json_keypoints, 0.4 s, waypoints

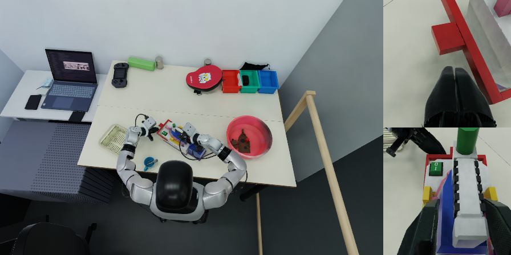R 336 20 139, 44 75 -49, 87 -50 2, 37. L 392 167 55, 51 -59 -63, -76 -66 0, 0. Camera -127 -45 1083, 47 1 -88, 6 -100 2
{"right": {"points": [282.3, -70.4, 196.9, 311.0, 34.1, 138.1, 360.1, 5.8, 139.0]}, "left": {"points": [331.7, 237.1, 130.7, 384.8, 160.1, 54.8, 399.9, 173.2, 54.7]}}

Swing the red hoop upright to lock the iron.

{"right": {"points": [282.0, -73.0, 214.7, 311.1, 32.8, 157.7, 362.5, 2.8, 159.3]}, "left": {"points": [349.7, 220.3, 124.1, 402.7, 145.0, 46.5, 417.6, 158.2, 46.4]}}
